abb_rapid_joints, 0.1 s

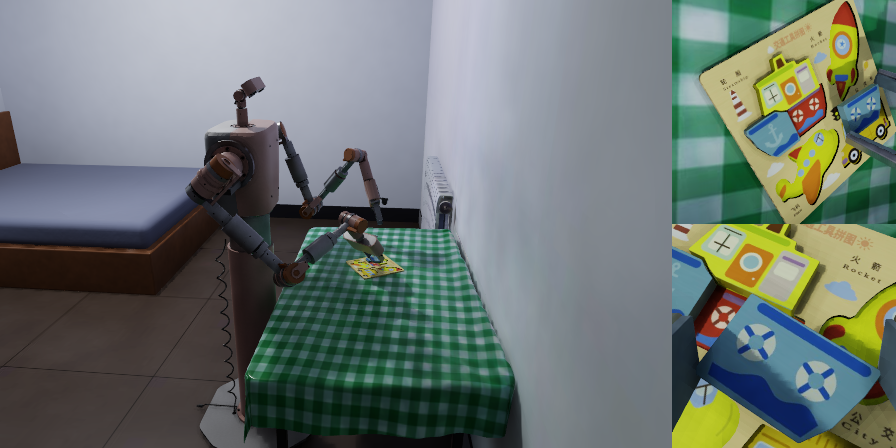R joints 135 -91 -136 -78 37 68 -6, 481 70 54, 38 56 -74, 82 -57 -2, 56. L joints -110 -89 108 -121 -31 109 -41, 492 225 155, 30 -49 -82, -1 -86 51, 78. Camera 513 -1776 863, -10 93 -34, 99 10 0
T_ROB_R: MoveAbsJ [135.2,-91.5,-135.5,-77.9,37.4,68.3,-6.2], vmax, fine, tool0;
T_ROB_R: g_MoveTo 56.5;
T_ROB_L: MoveAbsJ [-110.0,-88.9,107.8,-121.5,-30.7,108.5,-41.2], vmax, fine, tool0;
T_ROB_L: g_MoveTo 77.9;

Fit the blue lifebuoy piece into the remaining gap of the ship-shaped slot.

T_ROB_R: MoveAbsJ [136.7,-93.3,-136.6,-73.1,41.1,66.1,-10.7], vmax, fine, tool0;
T_ROB_R: g_MoveTo 51.9;
